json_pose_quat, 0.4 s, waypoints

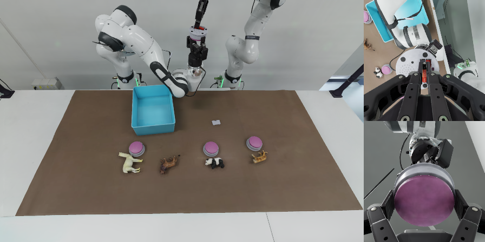R 261 75 482, 0 1 100, -86 -52 1, 79. L 245 71 516, -2 -19 -98, -96 28 -3, 9. Camera 1052 -27 891, -58 3 -81, 2 100 2
{"right": {"position": [0.261, 0.075, 0.482], "rotation": [0.492, 0.000, 0.004, 0.871], "gripper": 0.079}, "left": {"position": [0.245, 0.071, 0.516], "rotation": [0.065, 0.596, -0.797, 0.069], "gripper": 0.009}}

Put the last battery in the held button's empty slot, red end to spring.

{"right": {"position": [0.261, 0.075, 0.483], "rotation": [0.490, 0.001, 0.002, 0.872], "gripper": 0.039}, "left": {"position": [0.246, 0.069, 0.517], "rotation": [0.065, 0.597, -0.797, 0.067], "gripper": 0.000}}
